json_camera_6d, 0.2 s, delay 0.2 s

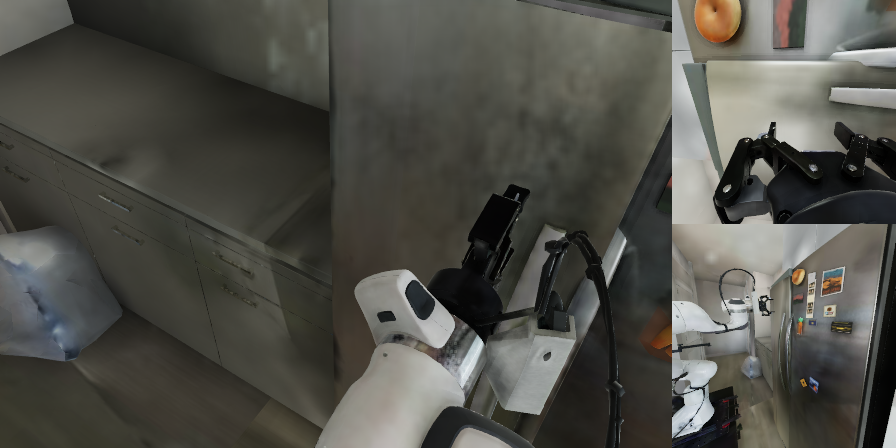R 189 -6 611, 55 -64 54, 5 67 74, 87. Camera 905, 0 -73 -68
{"arm": {"position": [0.189, -0.006, 0.611], "rotation": [0.836, 0.374, -0.401, 0.055, 0.671, 0.740], "gripper": 0.087}}

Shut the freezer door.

{"done": true}
